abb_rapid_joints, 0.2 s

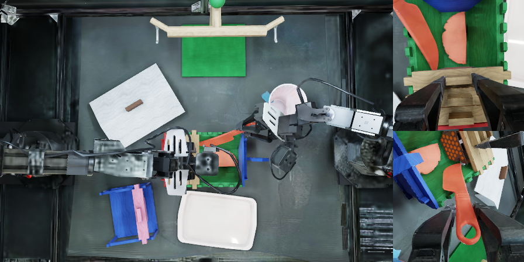R joints -21 -16 51 75 23 -154, 58 -97 135, -12 77 -63, 38 62 68, 21. L joints -3 4 20 2 38 -5, -17 27 109, 0 -43 -90, -100 0 0, 33. Camera 5 0 900, 7 2 -100, -1 -100 -2
T_ROB_R: MoveAbsJ [-21.2,-15.8,51.3,74.5,23.0,-154.3], vmax, fine, tool0;
T_ROB_R: g_MoveTo 20.8;
T_ROB_L: MoveAbsJ [-2.8,4.2,19.9,1.9,38.4,-5.1], vmax, fine, tool0;
T_ROB_L: g_MoveTo 33.3;

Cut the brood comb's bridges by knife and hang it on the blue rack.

T_ROB_R: MoveAbsJ [-20.5,-14.6,49.9,76.2,22.3,-155.8], vmax, fine, tool0;
T_ROB_R: g_MoveTo 0.0;
T_ROB_L: g_MoveTo 0.0;
